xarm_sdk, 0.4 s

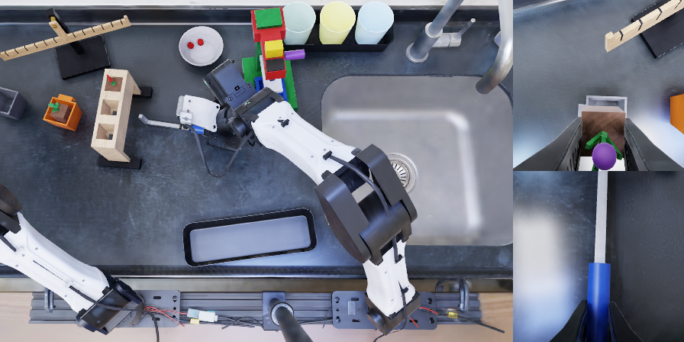R 360 102 37, 12 48 -87, 99 -15 6, 16. L 421 546 132, 51 -11 -85, -24 -97 -2, 31. Camera 60 0 885, 24 0 -97, 1 -100 0
right.set_servo_cartesian([359.9, 102.0, 37.3, 176.2, -29.6, 83.3])
right.set_gripper_position(143)
left.set_servo_cartesian([420.9, 545.8, 132.1, -178.4, -31.5, -14.8])
left.set_gripper_position(276)

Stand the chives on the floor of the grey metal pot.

right.set_servo_cartesian([351.4, 95.0, 25.7, 177.9, -28.2, 83.1])
right.set_gripper_position(0)
left.set_servo_cartesian([418.4, 543.1, 110.8, -180.7, -30.5, -14.1])
left.set_gripper_position(263)
